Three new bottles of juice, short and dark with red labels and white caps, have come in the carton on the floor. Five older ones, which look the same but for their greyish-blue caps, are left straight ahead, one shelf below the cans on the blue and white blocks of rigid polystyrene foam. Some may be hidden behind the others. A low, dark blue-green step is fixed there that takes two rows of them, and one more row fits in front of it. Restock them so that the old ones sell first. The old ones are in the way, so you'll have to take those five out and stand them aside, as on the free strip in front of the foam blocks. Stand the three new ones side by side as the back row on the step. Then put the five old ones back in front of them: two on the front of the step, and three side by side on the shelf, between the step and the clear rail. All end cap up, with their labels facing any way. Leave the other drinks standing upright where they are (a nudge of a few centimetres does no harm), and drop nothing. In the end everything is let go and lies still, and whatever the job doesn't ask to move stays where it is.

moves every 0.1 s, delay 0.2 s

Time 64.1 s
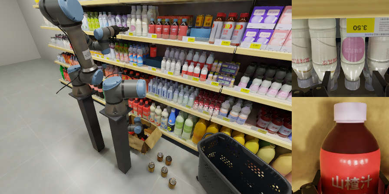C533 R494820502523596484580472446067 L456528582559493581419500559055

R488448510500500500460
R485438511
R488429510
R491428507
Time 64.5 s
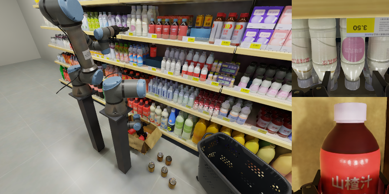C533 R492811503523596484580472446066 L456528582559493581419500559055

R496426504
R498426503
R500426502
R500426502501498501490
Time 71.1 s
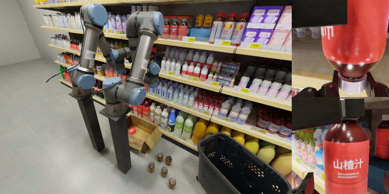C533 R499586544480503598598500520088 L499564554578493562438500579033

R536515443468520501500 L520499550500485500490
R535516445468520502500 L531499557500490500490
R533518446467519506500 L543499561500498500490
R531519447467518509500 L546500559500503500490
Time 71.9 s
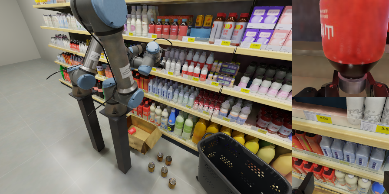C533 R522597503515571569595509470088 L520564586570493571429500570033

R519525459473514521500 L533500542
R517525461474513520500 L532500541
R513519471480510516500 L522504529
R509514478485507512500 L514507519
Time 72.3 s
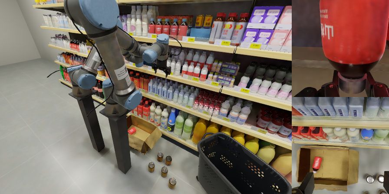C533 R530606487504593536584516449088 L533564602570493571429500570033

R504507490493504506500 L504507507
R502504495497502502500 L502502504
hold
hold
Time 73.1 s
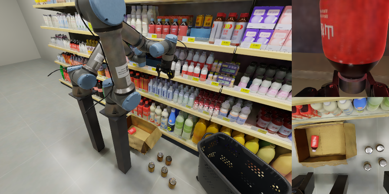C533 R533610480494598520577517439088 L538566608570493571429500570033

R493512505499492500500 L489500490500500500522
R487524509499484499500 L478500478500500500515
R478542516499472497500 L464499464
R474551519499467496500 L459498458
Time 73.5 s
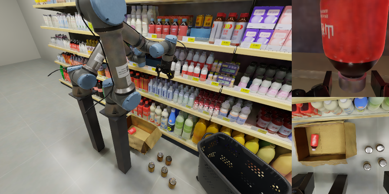C533 R532613481493598519581516443088 L536566606570494571429500570053

R469558522498462495500 L455498454
R469558522498462495500 L455499454
R469558522498462495500 L455499454500498500500
R469558522498462496500 L455499454500497500500
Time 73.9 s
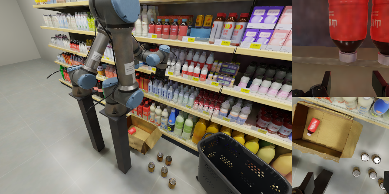C533 R524629487492599515596512475088 L523566594570494571429500570055

R469558522498462496500 L455499454500496500500
R469558521498461496500 L455499454500496500500
R469559521499462495500 L451499459501496500500
R469560521499461495500 L447498464501495500500
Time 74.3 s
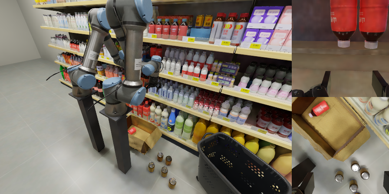C533 R511653496492599507596505529088 L504566575567494574426500567055

R469561521500462495500 L441498488500495500500
R470561521500462496500 L438497507500495500500
R471562520501463497500 L436497530500495500500
R472563520502463497500 L438496537500495500500
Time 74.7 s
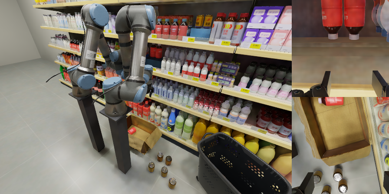C533 R500675504496600504571500571088 L484566565563493578422500563055

R473564519503464497500 L438496543500495500500
R473565518504465498500 L439496542500495500500
R475565517505466499500 L441497540500496500500
R475566516506466500500 L443496539500496500500
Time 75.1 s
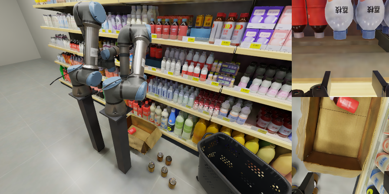C533 R489698511498600505531496595088 L461564579558493581418500558055

R476567515507467500500 L456497530500497500500
R476567514508468501500 L468498522
R476567514508468502500 L485500510
R476567514508468502500 L493500504
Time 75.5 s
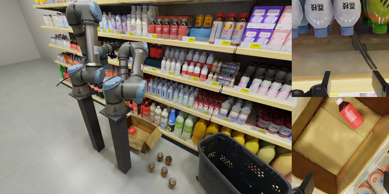C533 R480722517495599512489488599088 L442563592554493584416500554055

R477567514508468501500
R477567514508469501500
R479564514506475501500
R480562513505480501500
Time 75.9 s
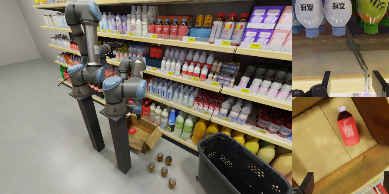C533 R472747523487597518451478584088 L440563594554493584416500554055

R483559511502488501500
R484558511501493501500
R486555511
R487554510
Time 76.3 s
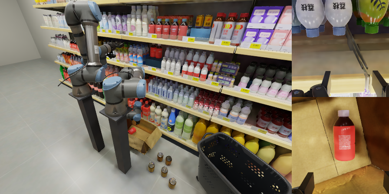C533 R465769527481596519433473569088 L440563594554493584416500554055

R490543508
R492533506
R496516503
R498507501
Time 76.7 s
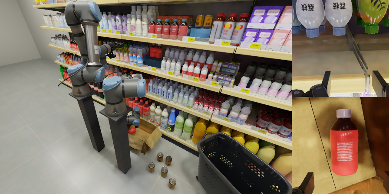C533 R460787531480596519433472569088 L440563594554493584416500554055

hold
hold
R498512501
R495523503
R492534505
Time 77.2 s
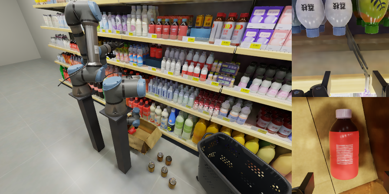C533 R460790532480596519433473569088 L440563594554493584416500554055

R492535506
R492538506
R492538506
R491538505
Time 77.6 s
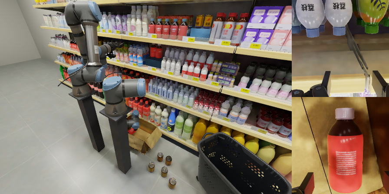C533 R457802533480596519433472569088 L440563594554493584416500554055

R491537505
R492531504500499500500
R494525504
R497513502
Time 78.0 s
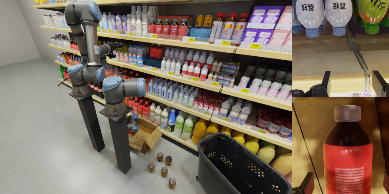C533 R454815535480596519433472569088 L440563594554493584416500554055

R499506501
hold
hold
R500500500500500500460
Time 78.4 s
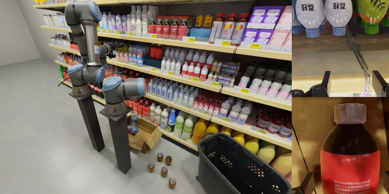C533 R453820536480596519432472568088 L440563594554493584416500554055

R500499500500500500460
R500499500500500500460
R500499500500500500460
R503485498500500500460
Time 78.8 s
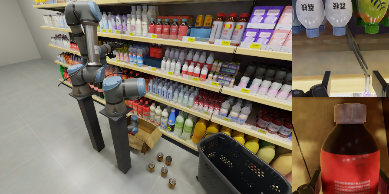C533 R453820536480596519432472568069 L440563594554493584416500554055

R506470495500500500460
R510448492501500500460
R511438491
R512429492
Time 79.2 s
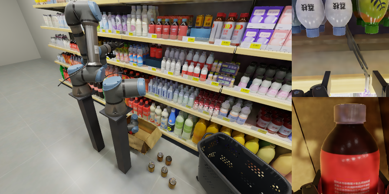C533 R454813534480596519432473568066 L440563594554493584416500554055

R512428495
R511426498
R511427498
R510426499500502500490
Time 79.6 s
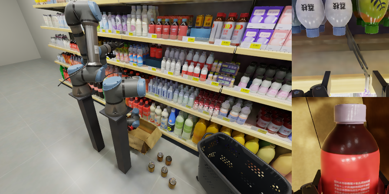C533 R459789530480596519432473568066 L440563594554493584416500554055

R511427499500503500490
R513428498498513499490
R516429497496521499490
R518432495493531499490
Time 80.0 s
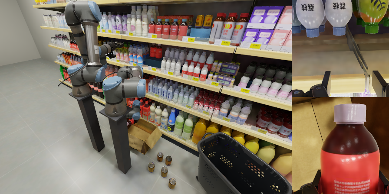C533 R463762529481596519434473571066 L440563594554493584416500554055

R519435495492534499490
R520438494491538499490
R520439494491538498490
R519439494492538499490 L510499487
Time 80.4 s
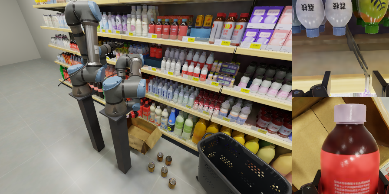C533 R469738527489598516465482592066 L440563594554493584416500554055

R519439493492538499490 L519499474500503500500
R519437494494538501490 L533498455500506500500
R519436496495539502490 L538498447500507500500
R519433498500538504490 L545497439500508500500
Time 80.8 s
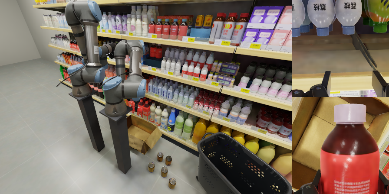C533 R476716524497600508513493599066 L444563588555493583417500556055

R518432500502538506490 L545498439500508500500
R517431501507537508490 L547499440500510500500
R516431503510537510490 L549501442500511500500
R516430504514535511490 L550503446500513500500
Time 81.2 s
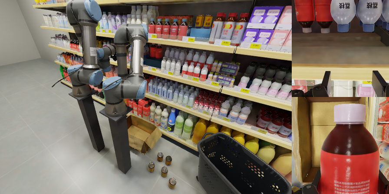C533 R483692523495599509558496581066 L460562566564493577423500564055

R516429507516533512490 L550506450500513500500
R515428510518528512490 L539506462500511500500
R514428512520525512490 L529505473500508500500
R512427516524519512490 L514502488500504500500
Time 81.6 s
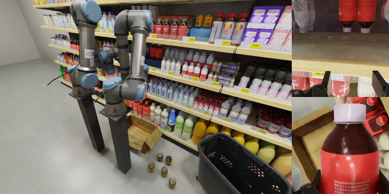C533 R489666525489595529588496548066 L478563547575493566434500575055

R511428518527515513490 L506501495
R509428522530507512490
R508428523532503511490
R506428526535499509490
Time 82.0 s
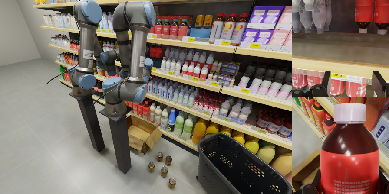C533 R493640531485579559597500525066 L483564542578493562438500578055

R506429526536498509490
R505430528535497509490
R504430528534498509490
R500436532529498508490
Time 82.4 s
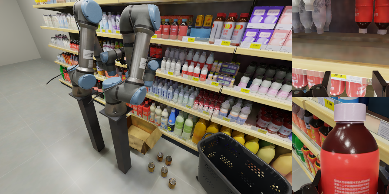C533 R495614540477544587597501526066 L483564542578493562438500578055

R498442535525499507490
R496458530517499504490
R497470523512500503490
R498486511506500501490
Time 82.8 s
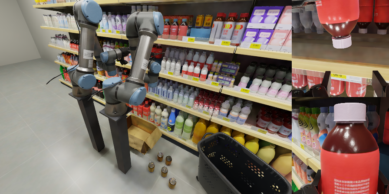C533 R496591552472508596596500528066 L483564542578493562438500578055

R499493505
hold
hold
hold
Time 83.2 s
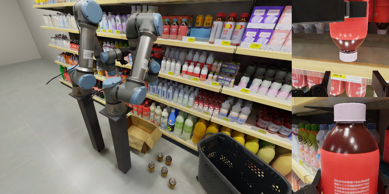C533 R495585556472500596596500528066 L483564542578493562438500578055

L511501509
L522501517
L532501525
L533501525
L530501523
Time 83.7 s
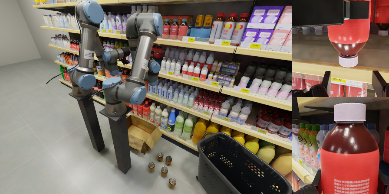C533 R495585556472500596596500528066 L488564546578493562438500578055

L526501519
L515501510
L507500504
hold
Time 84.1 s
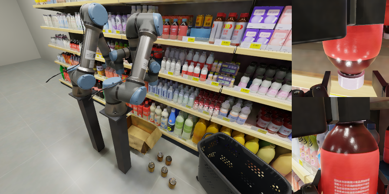C533 R495585556472500596596500528066 L498565554578493562438500578055

hold
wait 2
L500499500500500500460
L500499500500500500460
L500499500500500500460
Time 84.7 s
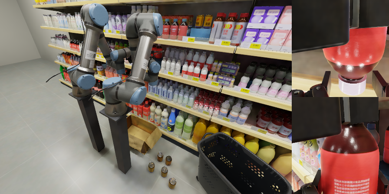C533 R495585556472500596596500528066 L499565554578493562438500578055

L500500500500500500463
L500500500500500500467
L500500500500500500468
L500500500500500500468
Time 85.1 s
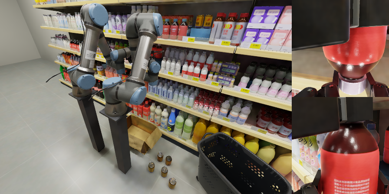C533 R495585556472500596596500528066 L499565554578493562438500578033

hold
R500500500500500500522
R500500500500500500522
R505500485500503500522
R509501470499505500515
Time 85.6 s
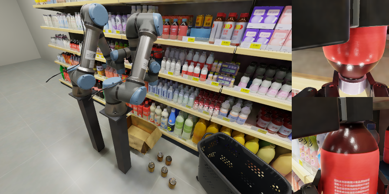C533 R495585556472500596596500528070 L499565554578493562438500578033

R519503449494511500500
R524505440490514500500
R532510435480519501500
R536514438472520501500
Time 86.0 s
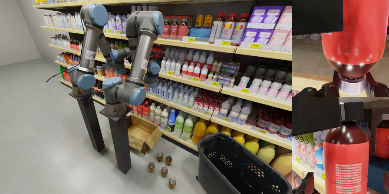C533 R499586544480503598598500520088 L499565554578493562438500578033

R538514440467521502500 L511499508500495500490
R538513441467521502500 L521498516500489500490
R524508462479514502500 L519499513500491500490
R526504459481513502500 L526500520500494500490
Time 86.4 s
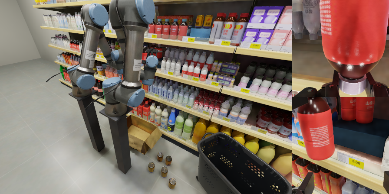C533 R512590521505537593600504493088 L501564556576493565435500576033

R532504451479514504500 L538500529500497500490
R542494435476518505500 L553500540500499500490
R541491436479517507500 L553501539500504500490
R541485437484515508500 L551502539500506500490
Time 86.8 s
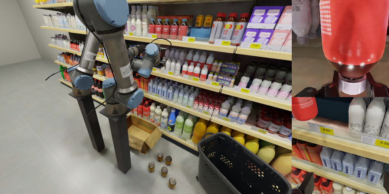C533 R523592504519562576596503473088 L513564565571493571429500571033

R541483438487514509500 L547501538500504500490
R540480439488514509500 L541502535
R539480439488514508500 L538501534
R539480439488514508500 L536502533
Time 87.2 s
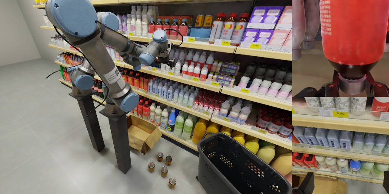C533 R538586481525578557589505454088 L531564578574493567433500574033

R540481439488514509500 L536501533
R540481439488514509500 L534502531
R540481439488513509500 L532501530
R539482438488513509500 L522506521
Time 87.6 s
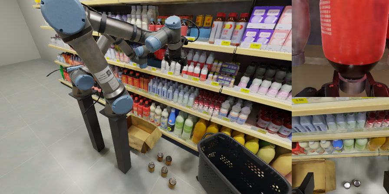C533 R553578459525588540579506438088 L545564590574493567433500574033

R539481438488514509500 L513510513
R538482441488514508500 L504509505
R537482443489513508500 L501504503
R528487456492510507500
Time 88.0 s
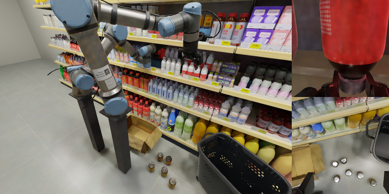C533 R567571437520595522566503425088 L553566597574493567433500574033

R520491467494507505500
R509498485497503503500
R504500493
hold
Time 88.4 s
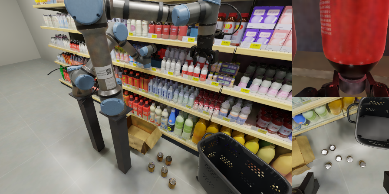C533 R577565422515598510557500418088 L553566597574493567433500574033

hold
hold
L500500500500500500522
L500501500500500500522
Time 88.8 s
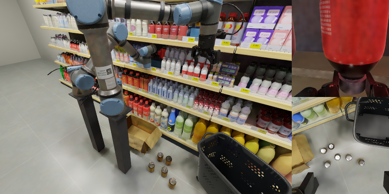C533 R578565421514599510557500418088 L553566597574493567433500574032

L489501490500500500522
L479501481500500500515
L465499468
L459496463
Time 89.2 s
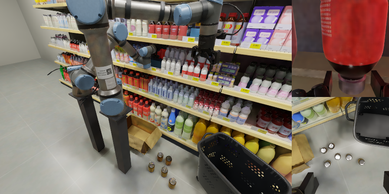C533 R577566421514599510557500417088 L552567597574493567433500574052

L455496458
L455496458
L456497458
L455497459500498500500
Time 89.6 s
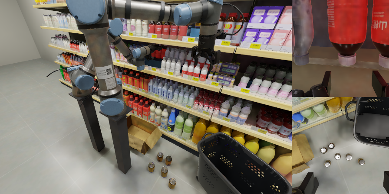C533 R577566421514599510556500417088 L535567583574493567433500574054

L455497459500496500500
L455497459500495500500
L455496459501495500500
L454493459501496500500
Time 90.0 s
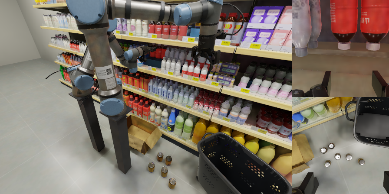C533 R577566421514599510557500417088 L519566568572494569431500572054

L460479466500496500500
L467465474500497500500
L480446487
L487436495
